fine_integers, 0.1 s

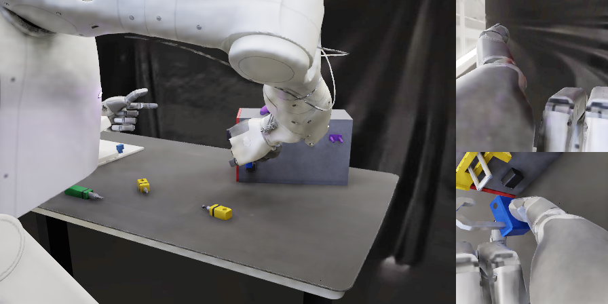R 451 -271 85, 80 37 -48, 42 -91 1, 13, tips -40 -90 192, -38 -108 192, -23 -77 97, -3 -80 91, 15 -86 82. L 527 81 175, 46 -87 16, 78 31 -55, 97, tips -57 47 199, -60 162 196, -20 77 100, 0 78 93, 19 82 85. Camera -416 -695 397, 84 46 -29, 48 -87 0
45135,-27150,8454,-24709,-5579,-14700,1267,-3975,-8960,19225,-3792,-10804,19230,-2295,-7731,9750,-276,-7966,9094,1492,-8650,8155,52705,8080,17501,3875,15093,-13642,9699,-5725,4660,19882,-5997,16168,19603,-2029,7661,9984,8,7842,9340,1927,8244,8509

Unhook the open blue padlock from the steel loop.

44047,-27357,9188,-24747,-5535,-14742,0,-3971,-8965,19218,-3791,-10805,19230,-2295,-7730,9751,-276,-7966,9094,1491,-8651,8154,52705,8080,17501,3875,15093,-13642,9700,-5724,4660,19883,-5998,16170,19602,-2029,7661,9984,8,7842,9340,1927,8244,8509
